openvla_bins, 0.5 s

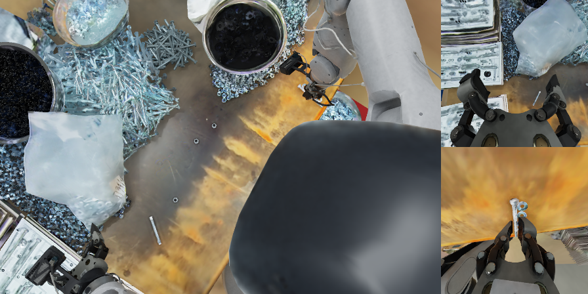R 295 -170 1116, 1 21 98, 73 -67 14, 11. L -338 233 783, -65 -36 67, 61 -77 18, 121. Camera 1071, 0 -21 -98

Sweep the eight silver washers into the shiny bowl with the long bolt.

136 118 129 129 141 194 11 128 128 128 128 128 128 255
